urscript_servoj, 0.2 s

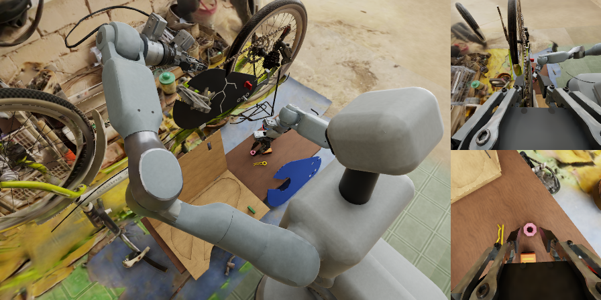R joints -49 58 15 79 -18 -27 -66, 491 -232 163, 25 43 -87, 87 -50 0, 41. L joints -63 -63 83 -54 -77 25 81, 569 -7 814, -2 -76 -65, -100 2 0, 26. Camera -18 423 1436, 41 -36 -84, -67 -74 0
servoj([-0.8524, 1.0078, 0.2615, 1.3711, -0.3173, -0.4719, -1.1464]) # right
rq_move(153) # right
servoj([-1.1025, -1.0985, 1.4502, -0.9392, -1.3454, 0.4416, 1.4184]) # left
rq_move(189) # left

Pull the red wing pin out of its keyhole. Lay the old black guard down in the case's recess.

servoj([-0.8542, 1.0044, 0.2652, 1.3786, -0.3156, -0.4742, -1.1478]) # right
rq_move(149) # right
rq_move(190) # left
